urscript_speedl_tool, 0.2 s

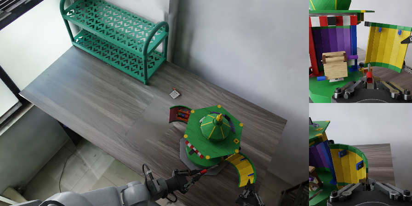R 352 940 231, 30 44 85, 91 13 -39, 4. L 187 986 274, 89 25 39, 40 0 -91, 14. Camera 1073, 0 86 52, 100 0 0

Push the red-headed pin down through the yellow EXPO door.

speedl(in_tool([-0.020, -0.006, 0.014, -0.07, -0.06, -0.07]), a=5) # right
rq_move(255) # right
speedl(in_tool([0.000, 0.000, 0.000, 0.00, 0.00, 0.00]), a=5) # left
rq_move(255) # left
